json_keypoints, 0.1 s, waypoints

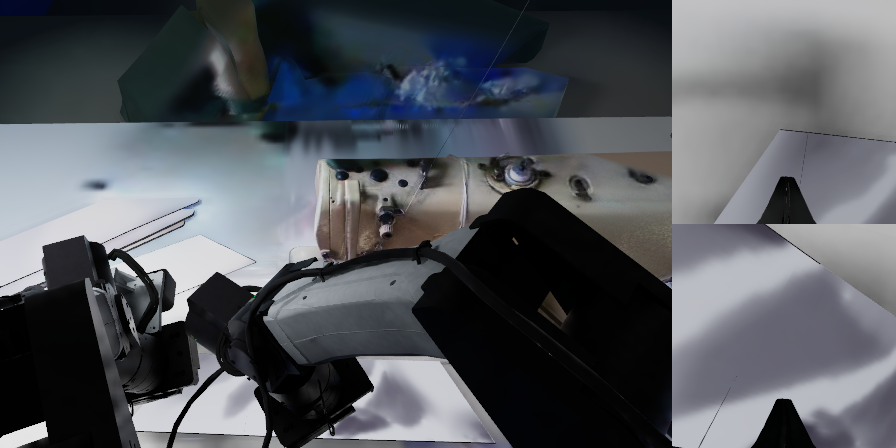R 213 30 16, 23 -20 -95, 45 -85 29, 0. L 257 197 17, 37 -22 -90, 11 -96 28, 0. Camera -100 31 675, 66 -1 -75, -2 -100 0
{"right": {"points": [185.2, 54.3, 130.8, 208.0, 38.7, 13.6, 217.0, 21.8, 19.3]}, "left": {"points": [212.8, 223.8, 125.2, 258.4, 187.7, 19.8, 256.3, 206.8, 14.2]}}

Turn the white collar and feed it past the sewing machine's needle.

{"right": {"points": [192.4, 65.4, 119.5, 213.9, 52.8, 1.7, 222.8, 35.7, 6.9]}, "left": {"points": [202.0, 234.1, 113.1, 242.9, 200.9, 4.8, 240.4, 220.1, -0.2]}}
